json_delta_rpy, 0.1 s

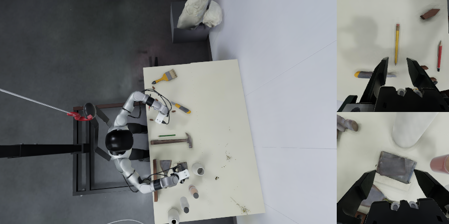R 368 -246 68, 46 15 -87, 31 -95 0, 81. L 285 186 59, 0 2 -100, -80 60 2, 39. Camera 283 -45 1360, 3 18 -98, 99 -11 1

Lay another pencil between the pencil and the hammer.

{"left": {"rotation": {"roll": 0.0, "pitch": 0.1, "yaw": -0.1}, "grip": 0.46}}
